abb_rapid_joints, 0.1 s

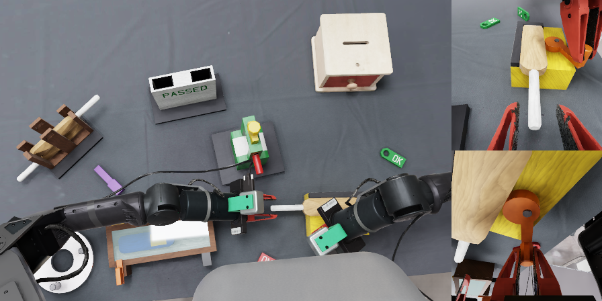R joints 11 128 -34 -21 -65 -21, 190 -134 76, -20 46 -87, -91 -41 0, 15. L joints -1 145 -60 19 23 23, 263 -36 81, -10 -91 -41, -99 9 4, 30. Camera 211 64 921, 22 -3 -98, -12 -99 0
T_ROB_R: MoveAbsJ [10.5,128.4,-33.8,-20.7,-65.4,-21.3], vmax, fine, tool0;
T_ROB_R: g_MoveTo 14.8;
T_ROB_L: MoveAbsJ [-0.7,145.2,-59.5,18.6,23.0,22.5], vmax, fine, tool0;
T_ROB_L: g_MoveTo 30.0;

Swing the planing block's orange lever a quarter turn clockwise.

T_ROB_R: MoveAbsJ [9.2,127.7,-32.1,-26.9,-64.6,-11.2], vmax, fine, tool0;
T_ROB_R: g_MoveTo 0.0;
T_ROB_L: g_MoveTo 29.9;
